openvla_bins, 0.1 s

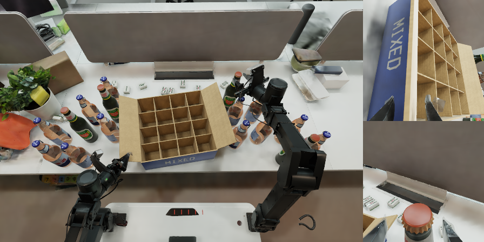R 258 -190 833, -49 -66 57, 87 -44 24, 56. L -225 148 766, 40 -55 73, 57 -48 -67, 28. Camera 896, 0 -48 -87

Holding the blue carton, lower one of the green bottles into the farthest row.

126 127 132 127 128 127 148 128 128 128 128 127 128 65
